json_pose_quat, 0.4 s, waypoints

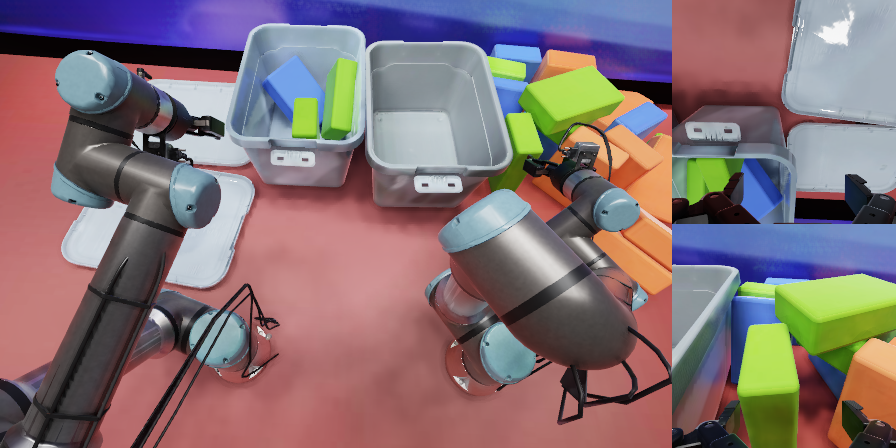R 490 -476 245, 84 -3 -54, -2 -100 3, 88. L 371 365 428, 51 -1 -86, 1 100 -1, 88. Camera -134 49 999, 47 2 -88, 5 -100 0
{"right": {"position": [0.490, -0.476, 0.245], "rotation": [0.017, 0.877, -0.004, 0.480], "gripper": 0.088}, "left": {"position": [0.371, 0.365, 0.428], "rotation": [0.265, 0.004, 0.964, -0.006], "gripper": 0.088}}

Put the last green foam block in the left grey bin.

{"right": {"position": [0.495, -0.459, 0.147], "rotation": [0.010, 0.863, 0.033, 0.503]}}
